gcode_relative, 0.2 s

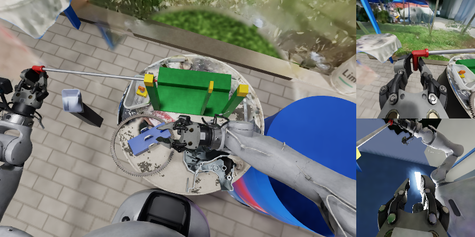R 333 81 239, -26 95 19, -90 -17 -39, 27. L 419 510 223, 100 9 0, 9 -100 1, 14. Camera 233 -4 805, 27 8 -96, 28 -96 0

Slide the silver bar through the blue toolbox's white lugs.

T1 G91 G1 X0.0 Y2.6 Z2.2 A1.4 B0.6 C0.2 S27.7
T2 G91 G1 X0.0 Y0.0 Z0.0 A0.0 B0.0 C0.0 S0.0
